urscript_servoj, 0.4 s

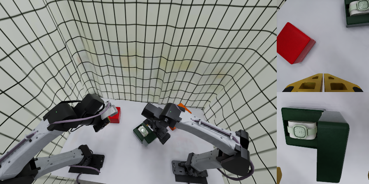R joints 61 82 79 -79 4 106, 138 -82 186, 12 9 -99, -70 -70 -15, 93. L joints -43 54 72 -77 -2 12, 154 177 257, 42 -32 -85, -77 -62 -15, 0. Camera -110 7 793, 66 3 -75, 6 -100 2
servoj([1.0655, 1.4369, 1.3869, -1.3864, 0.0683, 1.8450]) # right
rq_move(2) # right
servoj([-0.7472, 0.9395, 1.2617, -1.3443, -0.0388, 0.2094]) # left
rq_move(255) # left

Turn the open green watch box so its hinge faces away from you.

servoj([1.0645, 1.4698, 1.3903, -1.3996, 0.0422, 1.9384]) # right
rq_move(0) # right
servoj([-0.7062, 0.9393, 1.2641, -1.3627, 0.0113, 0.2437]) # left
